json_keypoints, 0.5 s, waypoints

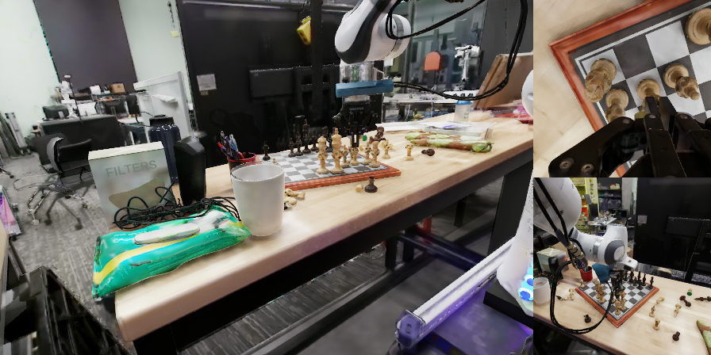R 455 -46 89, -2 -1 -100, 69 72 -2, 9. Camera -73 577 266, 82 -48 -32, -53 -85 -8
{"arm": {"points": [457.8, -45.1, 208.9, 444.8, -56.6, 89.3, 465.1, -35.5, 88.6]}}

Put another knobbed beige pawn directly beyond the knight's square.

{"arm": {"points": [454.3, -44.1, 211.0, 445.0, -52.5, 91.2, 459.1, -37.7, 90.8]}}
